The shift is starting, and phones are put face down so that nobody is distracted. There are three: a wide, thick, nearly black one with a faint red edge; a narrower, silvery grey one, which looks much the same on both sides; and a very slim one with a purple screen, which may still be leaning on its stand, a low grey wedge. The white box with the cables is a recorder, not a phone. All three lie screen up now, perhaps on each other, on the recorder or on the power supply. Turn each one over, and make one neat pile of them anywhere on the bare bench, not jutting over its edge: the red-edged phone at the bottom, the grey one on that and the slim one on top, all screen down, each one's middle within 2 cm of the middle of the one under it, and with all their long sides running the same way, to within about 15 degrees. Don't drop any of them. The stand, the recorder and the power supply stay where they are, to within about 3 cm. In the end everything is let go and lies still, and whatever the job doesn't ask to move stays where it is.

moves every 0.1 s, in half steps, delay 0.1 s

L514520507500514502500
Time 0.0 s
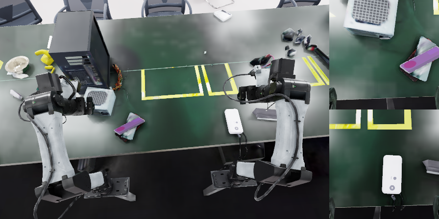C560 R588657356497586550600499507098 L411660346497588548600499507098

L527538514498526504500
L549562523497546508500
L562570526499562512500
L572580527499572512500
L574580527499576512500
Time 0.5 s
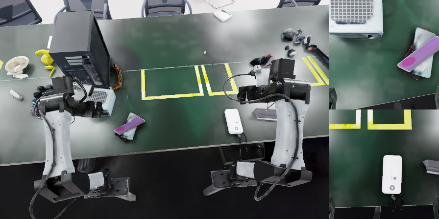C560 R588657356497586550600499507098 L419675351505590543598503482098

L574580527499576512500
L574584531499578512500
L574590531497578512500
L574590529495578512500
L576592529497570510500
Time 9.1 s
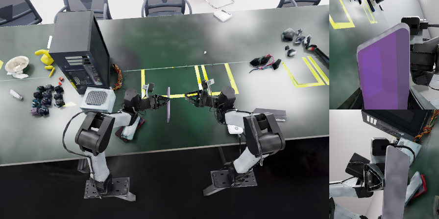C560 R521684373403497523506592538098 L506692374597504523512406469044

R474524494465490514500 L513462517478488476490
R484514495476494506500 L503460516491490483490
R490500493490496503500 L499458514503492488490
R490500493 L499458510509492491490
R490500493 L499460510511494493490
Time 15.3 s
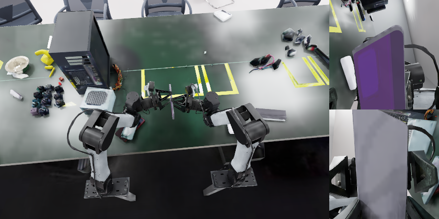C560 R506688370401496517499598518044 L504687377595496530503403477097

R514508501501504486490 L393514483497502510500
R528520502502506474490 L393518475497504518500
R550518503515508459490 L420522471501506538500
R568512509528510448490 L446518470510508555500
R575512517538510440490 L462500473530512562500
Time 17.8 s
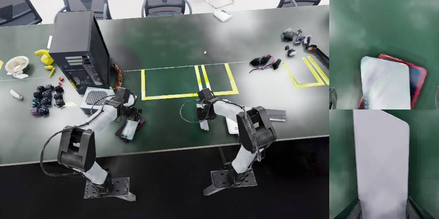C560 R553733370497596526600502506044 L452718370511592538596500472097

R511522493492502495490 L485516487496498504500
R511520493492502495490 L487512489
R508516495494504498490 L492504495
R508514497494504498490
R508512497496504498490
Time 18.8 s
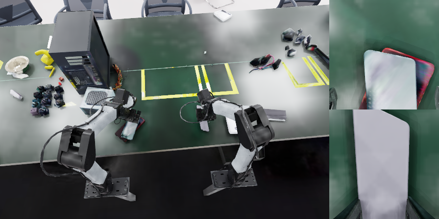C560 R553736370498597524600500506044 L450720368509593536596501472097

R504504498
R504502498
R504502498
R502502498
R502502496
R500502496
R500502496
R500502496
R502502496
R502502496
R500498500500498500540 L503516488492498501500
R500494502500498500540 L506530476484494503500
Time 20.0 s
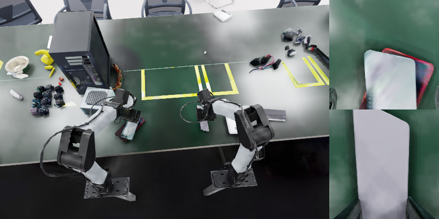C560 R554736370498597524600500505051 L450720368509593536596501472097

R498486506504498500532 L504548472478494505500
R497476510506500502500 L504562476476494504500
R495460514512500505500 L505564480478496505500
R493444520518498507500 L505558482480498505500
R490424523523498510500 L505544484484498503500
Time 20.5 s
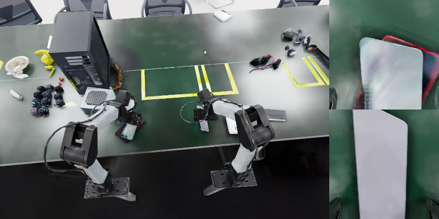C560 R554733370498597526600501505083 L449727365506596527597501474097

R490418523525498510500 L505536486486498503500
R491414519525498510510 L507528488490498501500
R493412518525498510510 L507524490492498501500
R487412509518498523510 L507522490492498501500
R484412505512496537506 L507522490492498501500
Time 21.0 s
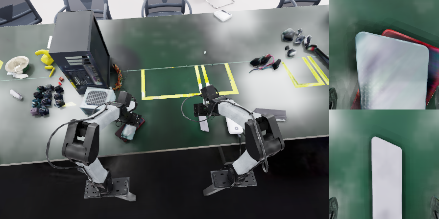C560 R553719373492592539600506505095 L449729364505597524597501474097

R474418498500494554500 L507522490492498501500
R460420495494488566500 L507522492492498501500
R450420493489486573500 L507516492494498500500
R445418490489484577500 L504508496
R441414488489482581500
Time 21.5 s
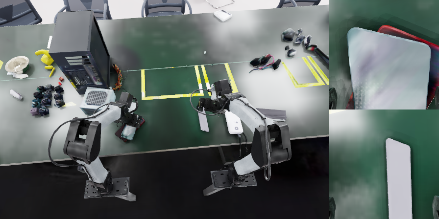C560 R552710372463587533592538501097 L450731363505597522597501475097

R441410488489482581500
R445414488491482578500
R449420489491484574500
R455436489492486560500
R462444491493486550500
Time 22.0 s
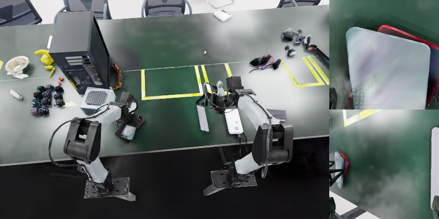C560 R546699369430567524569572499097 L450731363505598522597501476097

R470456494498490534500
R480464501500492524500
R484472501503494516500
R488476503503494512500
R490478503503494510500
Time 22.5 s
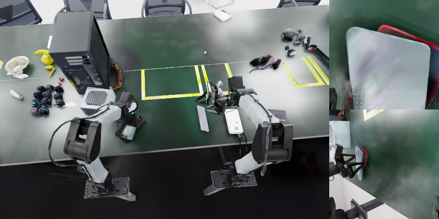C560 R544696368422560520561580499097 L450731363505598522597501475097

R490478505503496510500
R492482503503496508500
R496488502504498504500
R498494502
R500498504
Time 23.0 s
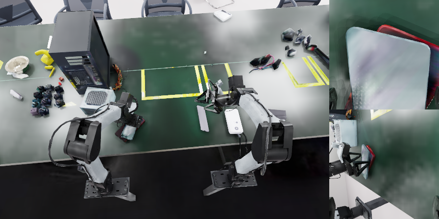C560 R543694368419556519557582500097 L450731363505598522597501475097

hold
hold
hold
hold
hold
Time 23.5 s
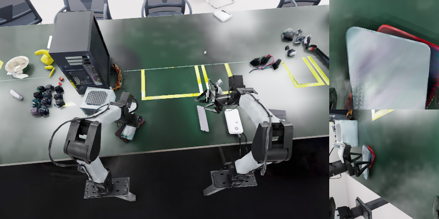C560 R543693369419556520557582501097 L450731363505598521597501475097

L498500500500500500460
L498500500500500500460
L500500500500500500460
L496500502500500502460
L496500502500500502460
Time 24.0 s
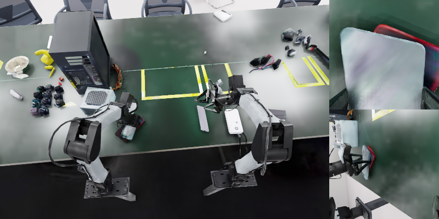C560 R543693369419556520557582501097 L450732363506598521597500475069

L496500502500500502460
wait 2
L498482506506500500490
L499466508510500499490
L501440514518500497490
L505414520528500494490
L532378528530500478490
L558358530524500466490
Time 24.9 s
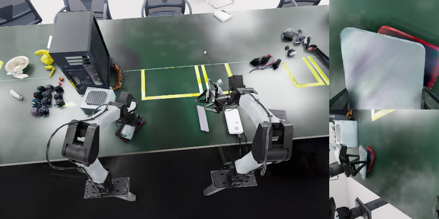C560 R543693369420556520557582501097 L450725363506596527597501476069

L596346537517500451490
L629332549518500437490
R488496499501498508500 L631350543517500423490
R478494501505498516500 L618378530512500413490
R462494495504496528500 L609404519504502408490
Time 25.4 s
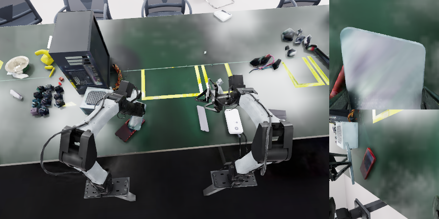C560 R542692372419553524556583507097 L467707369533589531593474476069

R449500483498494536500 L607408513502504406490
R438502470493490542500 L604420503496506408490
R432498463489488545500 L599434491490508409490
R435498460485486545500 L597438488486510409490
R437502458481486545500 L597444484482512409490
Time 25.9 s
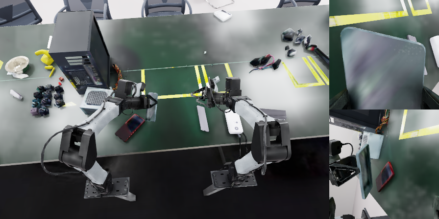C560 R533688376408528529535590525097 L485696377573556539568432471069

R439510460477486543500 L596454478476514412490
R440526462469486540500 L596462470470518416490
R446534466462486535500 L586468470467520424490
R452536471460486531500 L574474473465520431490
R462536475460490523500 L556482478465518448490
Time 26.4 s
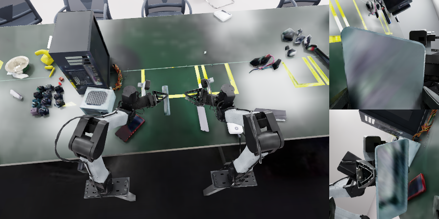C560 R522682375403498522507592539097 L502689379593509536521408466069

R469536480463492518500 L541486481468516462490
R481532483467494510500 L525484484478512476490
R489528485472498504500 L513480487487510487490
R493524487478500501500 L507474488495508492490
R493522487484500499500 L507472488501506492490
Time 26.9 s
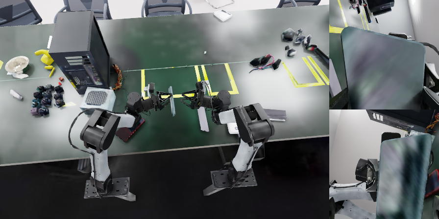C560 R519684374402493519498596529097 L507690378595500532507402480069

R493520485486500499500 L507472488504506494490
R493520485486500499500 L507474488504506494490
R495516490490500499500 L505478490504506496490
R498508496 L505480492504506496490
L502482494504504498490
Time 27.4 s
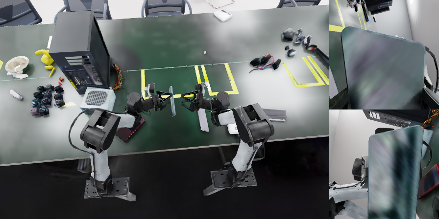C560 R518687372402494519499597524097 L508689377595498530504402481069

L502484498
L502486500
L500486500
L500486502
L500486502
L500486502
L500486502
L500488502
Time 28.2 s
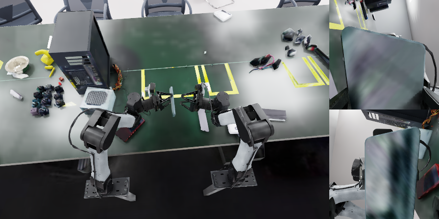C560 R518687372402494519499597523097 L508689376596498529504402480069

L500490502
L500492502
L500496502
hold
hold
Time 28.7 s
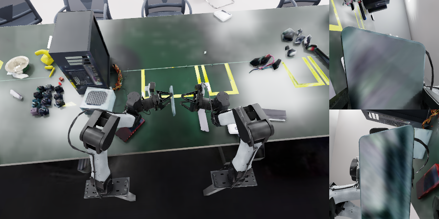C560 R518687372402494519499597523097 L508687376596497529503402479069

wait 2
R485502487498498500500
R472508476496498500500
R460506475
R457498483
R464492496
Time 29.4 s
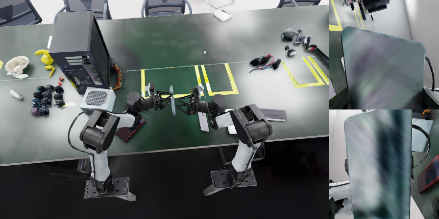C560 R512690367401496516499598519097 L508687377596497529503402479069

R472490502504506500500
R481490509504506500500
R487486509506506500500
R493482510508506503500
R495480510510504503500
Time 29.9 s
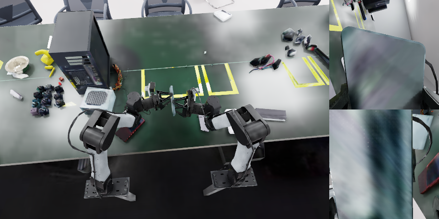C560 R507691366402497517500599517097 L508687377596497529503402479069

R497480510510504503500
R499478510510502503500
R499480508510502503500
R499478508510502503500
R499480508508502503500
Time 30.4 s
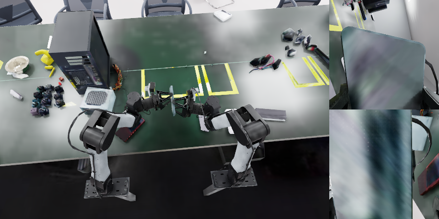C560 R507691367402497518500599517097 L508687377596497529503402479069

R499480508508502503500
R500482506508500503500
R500488504
R500494502
hold
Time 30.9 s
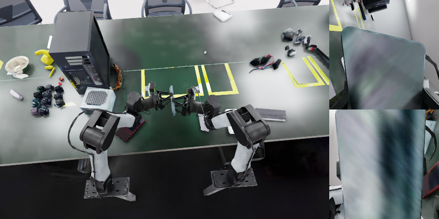C560 R507689367402495518499598521097 L508687377596497529503402479069

R500500500500500500460
R500500500500500500460
R500500500500500500460
R500500500500500500460
R500500500500500500460
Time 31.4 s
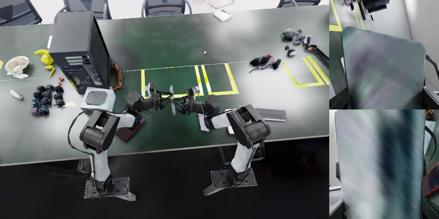C560 R507689368402495519499598521069 L508687376596497529503402478069

R500500500500500500460
hold
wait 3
L500502500500500500531
L500502500500500500531
L500502500500500500524
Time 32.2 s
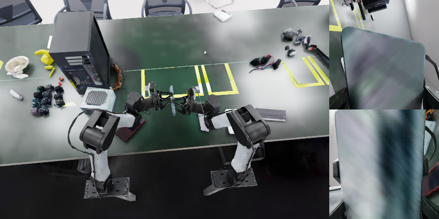C560 R507689368402495519499598521069 L508687377596497529503402478097

L500504498
L500504498
L500504498
L500504498
L500504498
L482504497
L464504498
L432508493
L400514489
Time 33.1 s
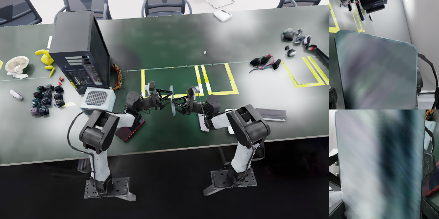C560 R507689368402495519499598521069 L505685377595495529502403475097

R506510502499502486490 L391528483495502514500
R510520503500506474490 L399540475496508524500
R520520505509508458490 L426540469507514543500
R525514512523510449490 L448536466520518557500
R527514518532508442490 L462516471542524563500
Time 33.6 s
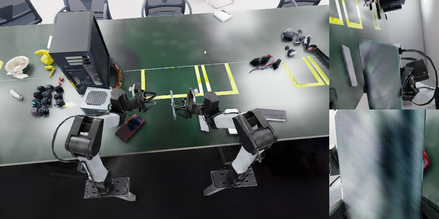C560 R509698365404522519523597504069 L486695373594521526523403495097

R528514526538508438490 L464488492566528565500
R528520530536506434490 L458492505572528565500
R528526530533506432490 L453510511568526569500
R526530528529506432490 L447524512559524572500
R528530526525506432490 L445530512551522576500
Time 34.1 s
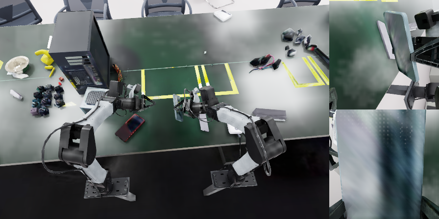C560 R516707367424560525564577509069 L479696368582554518557424468097

R530534528521508429490 L445532512545520577500
R532538528517510429490 L445534508541518579500
R534548528513512427490 L448534504535518579500
R538560525507514424490 L448534502531516580500
R539562523507516424490 L434546502527514574500
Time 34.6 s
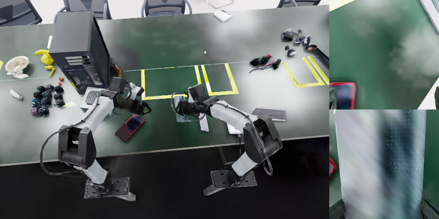C560 R521714368459586531591540511069 L470702368552582524577466446097

R537556523507516426490 L420560497523512570500
R535560520502512444490 L409586486516508559500
R535566516499510462490 L406612474509506551500
R532572506492508473490 L418608468499504538500
R526576498486506477490 L430590469496502530500
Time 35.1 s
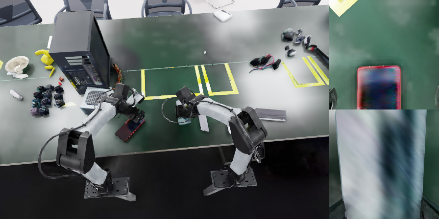C560 R525724370489594531599509507069 L458715367525591534578501438097

R520566495487504481490 L451554479497500518500
R516552495489504485490 L469534482495500512500
R514536497493504489490 L479522485493500508500
R512530497493504489490 L483520485494498504500
R512528497493504489490 L485520485494498504500
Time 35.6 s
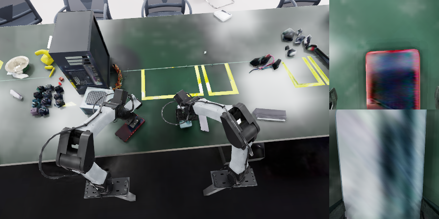C560 R527732369495597526600503506069 L453719366519592535577508437097

R512526497495504492490 L485520485494498504500
R510522499497504492490 L489516487494498502500
R510520499497504492490 L493512491
R510520499496504494490 L496508494
R510518499496504494490 L498506494
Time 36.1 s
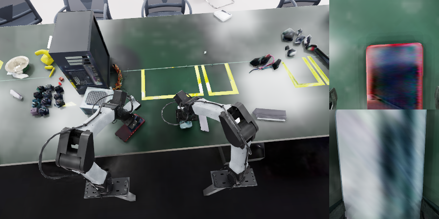C560 R527734369496597525600502506069 L452721365518593533578507437097

R508518499496504494490 L500504496
R508518499496502494490
R508514499496502494490
R506506498
hold
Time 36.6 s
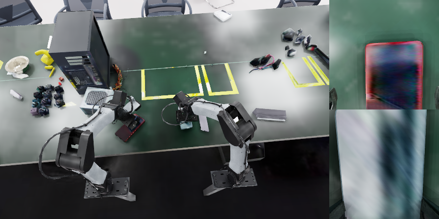C560 R528735368499597523600500506069 L452721365518593533578507437097

hold
hold
hold
R500498500500500502530 L502522496494502502500
R498494502502500502530 L502542494488504503500
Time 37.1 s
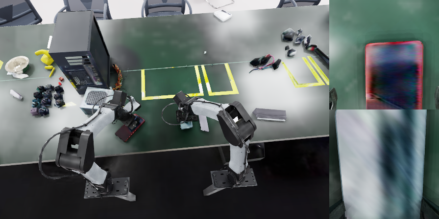C560 R528736368499597523600499505073 L451721365518593533578507437097

R496484504504500504524 L503560488482504505500
R496476504506500504500 L501570486480504505500
R494462506508500507500 L501558488482502505500
R491446509511500511500 L503548490486502503500
R489426511517500513500 L502534494490502501500
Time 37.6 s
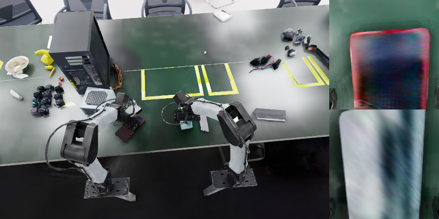C560 R528734369499597525600500505097 L451732362515596521577502436097

R489414513519500515500 L504526496494502502500
R491412511521500517500 L504518498
R491414507519500517500 L504514498
R506416502514498527500 L504514500
R516418497507498539500 L504512500
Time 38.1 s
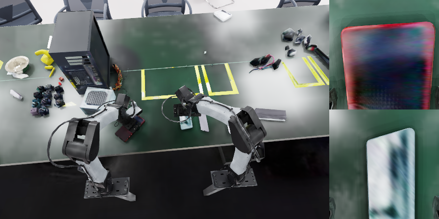C560 R526718372489592537599509505097 L451733361515597520577501436097

R531428490497494552500 L504512500
R542448477486490559500 L504512500
R538464468480484563500 L504510500
R529466462477478569500 L504506500
R521460459479476573500
